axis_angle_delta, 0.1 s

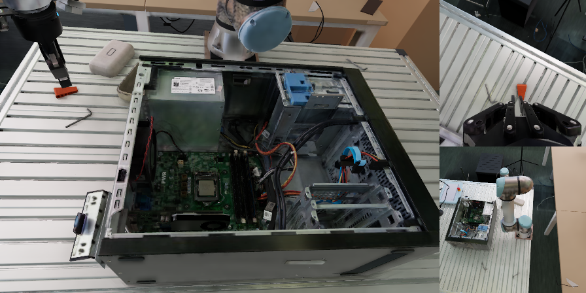R 228 -412 51, 0 0 -100, -89 -45 0, 14. Camera 735 -123 484, -59 11 -80, 5 99 10

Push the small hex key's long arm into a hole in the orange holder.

position: 0.2 0.2 0.4; rotation: -0.99 -0.09 0.13 0.2; gripper: 1.4
